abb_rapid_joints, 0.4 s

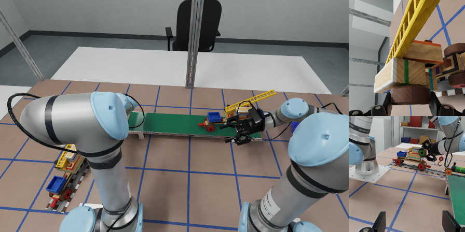R joints 70 -82 114 -62 -37 200, 404 -147 221, -21 93 -31, 97 25 8, 72. L joints -78 -108 -109 -107 138 -78, 339 499 145, -68 61 -39, 45 -7 -89, 52. Camera -110 57 897, 67 3 -74, 6 -100 1
T_ROB_R: MoveAbsJ [70.4,-82.3,114.0,-62.2,-37.3,200.2], vmax, fine, tool0;
T_ROB_R: g_MoveTo 72.2;
T_ROB_L: MoveAbsJ [-78.4,-108.2,-109.5,-106.7,138.1,-77.9], vmax, fine, tool0;
T_ROB_L: g_MoveTo 51.6;

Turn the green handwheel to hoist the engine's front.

T_ROB_R: g_MoveTo 72.1;
T_ROB_L: MoveAbsJ [-79.3,-111.3,-104.7,-108.8,137.2,-78.7], vmax, fine, tool0;
T_ROB_L: g_MoveTo 11.3;
